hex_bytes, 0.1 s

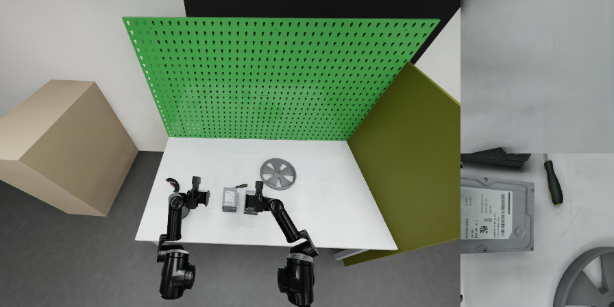R 168 1155 506, 5 89 45, 99 0 -11, 108. L -208 1139 548, 5 84 55, 100 -1 -7, 108. Camera 1299, 0 79 62, 100 0 0

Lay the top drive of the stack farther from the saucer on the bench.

7FE7EE8087F27FF7FE0007F37F57F28177E3807000
